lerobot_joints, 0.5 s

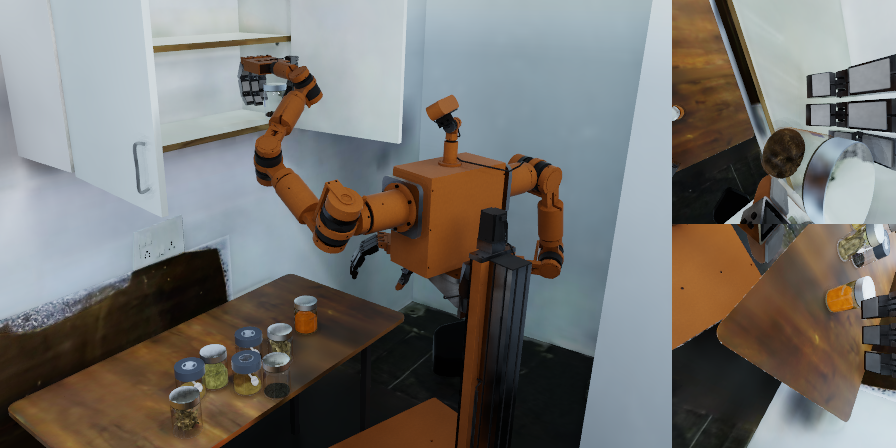R joints 95 -72 -124 -93 127 22 -109, 344 -52 164, -14 10 -98, -99 -5 14, 114, tips -129 -30 147, -223 -160 112, -204 -195 107, -176 -221 95. L joints -29 86 -14 -53 -33 58 -58, 719 174 786, -8 -16 -98, 73 67 -17, 54, tips -129 53 135, -170 139 122, -119 142 128, -91 163 116. Torso joints 631. Base. Head 28 33. Camera -1214 1283 1128, 77 -54 -34, -58 -82 0
{"right_j1.pos": 95.1, "right_j2.pos": -72.4, "right_j3.pos": -123.5, "right_j4.pos": -92.8, "right_j5.pos": 126.9, "right_j6.pos": 21.5, "right_j7.pos": -109.2, "right_grip.pos": 100, "right_thumb_x.pos": -128.8, "right_thumb_y.pos": -30.0, "right_thumb_z.pos": 147.4, "right_index_x.pos": -223.1, "right_index_y.pos": -160.1, "right_index_z.pos": 112.3, "right_middle_x.pos": -204.1, "right_middle_y.pos": -195.0, "right_middle_z.pos": 107.2, "right_ring_x.pos": -176.0, "right_ring_y.pos": -220.9, "right_ring_z.pos": 95.4, "left_j1.pos": -28.6, "left_j2.pos": 86.4, "left_j3.pos": -14.3, "left_j4.pos": -53.3, "left_j5.pos": -32.9, "left_j6.pos": 58.4, "left_j7.pos": -58.2, "left_grip.pos": 44, "left_thumb_x.pos": -129.3, "left_thumb_y.pos": 53.4, "left_thumb_z.pos": 134.7, "left_index_x.pos": -170.4, "left_index_y.pos": 138.9, "left_index_z.pos": 122.2, "left_middle_x.pos": -118.5, "left_middle_y.pos": 141.9, "left_middle_z.pos": 127.6, "left_ring_x.pos": -91.1, "left_ring_y.pos": 163.5, "left_ring_z.pos": 116.2, "t1.pos": 631.2, "forward.pos": 0.0, "left.pos": 0.0, "turn_left.pos": 0.0, "pan.pos": 27.9, "tilt.pos": 32.9}

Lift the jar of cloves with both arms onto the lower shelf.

{"right_j1.pos": 95.1, "right_j2.pos": -72.4, "right_j3.pos": -123.5, "right_j4.pos": -92.8, "right_j5.pos": 126.9, "right_j6.pos": 21.5, "right_j7.pos": -109.2, "right_grip.pos": 100, "right_thumb_x.pos": -129.0, "right_thumb_y.pos": -29.9, "right_thumb_z.pos": 147.4, "right_index_x.pos": -222.3, "right_index_y.pos": -159.6, "right_index_z.pos": 112.8, "right_middle_x.pos": -204.9, "right_middle_y.pos": -195.6, "right_middle_z.pos": 107.1, "right_ring_x.pos": -175.3, "right_ring_y.pos": -220.4, "right_ring_z.pos": 96.2, "left_j1.pos": -28.5, "left_j2.pos": 88.8, "left_j3.pos": -13.0, "left_j4.pos": -45.1, "left_j5.pos": -34.7, "left_j6.pos": 52.8, "left_j7.pos": -55.6, "left_grip.pos": 43, "left_thumb_x.pos": -129.5, "left_thumb_y.pos": 53.5, "left_thumb_z.pos": 134.5, "left_index_x.pos": -170.5, "left_index_y.pos": 139.0, "left_index_z.pos": 122.5, "left_middle_x.pos": -118.9, "left_middle_y.pos": 142.2, "left_middle_z.pos": 127.6, "left_ring_x.pos": -90.7, "left_ring_y.pos": 163.1, "left_ring_z.pos": 116.2, "t1.pos": 631.2, "forward.pos": -0.2, "left.pos": 0.1, "turn_left.pos": 0.0, "pan.pos": 27.8, "tilt.pos": 32.9}
